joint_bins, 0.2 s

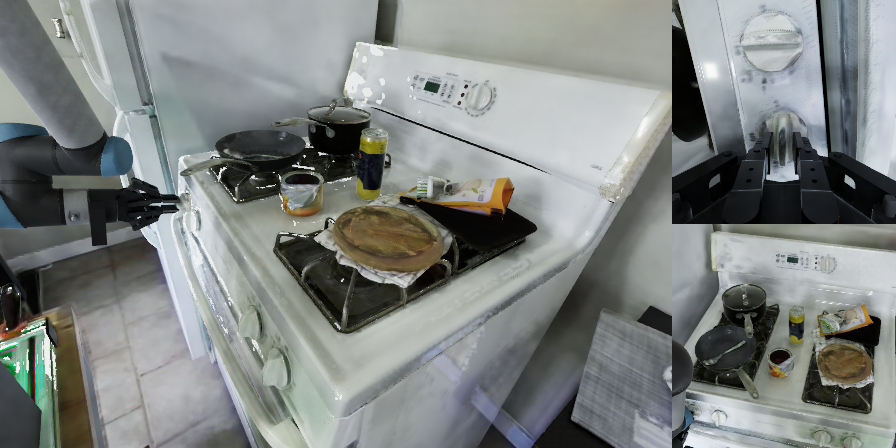R joints -119 -41 110 -43 -211 -60, 323 431 -54, 97 0 -23, -22 13 -97, 17. Camera 256 -346 350, 49 68 -54, 83 -55 5

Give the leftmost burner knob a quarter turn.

128 128 128 128 128 129 22
